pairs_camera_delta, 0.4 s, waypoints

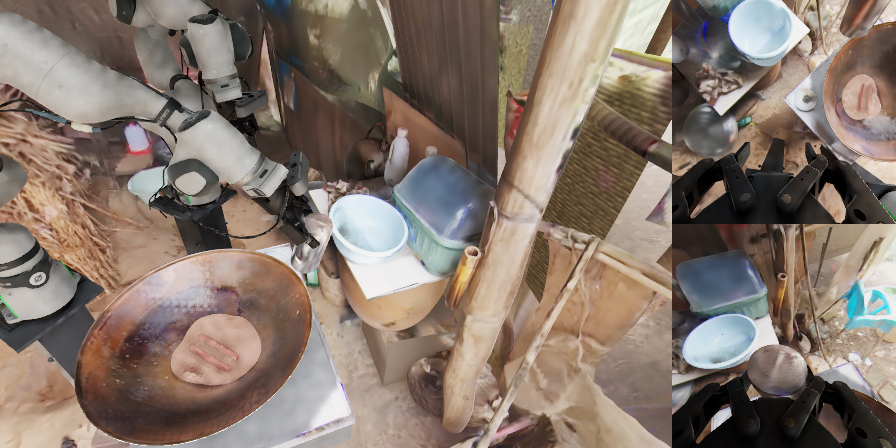R -45 22 822, 61 59 53, 3 65 -76, 82. L -265 -202 1038, 14 81 57, -41 58 -71, 89. Camera 907, 0 -78 -63

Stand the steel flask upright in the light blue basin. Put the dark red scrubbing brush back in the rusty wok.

R: position x=+56 y=-37 z=+47 rotation rx=-0.6 ry=+1.0 rz=-6.5 grip=-40 | L: position x=+4 y=-62 z=+43 rotation rx=-0.2 ry=+0.3 rz=+1.2
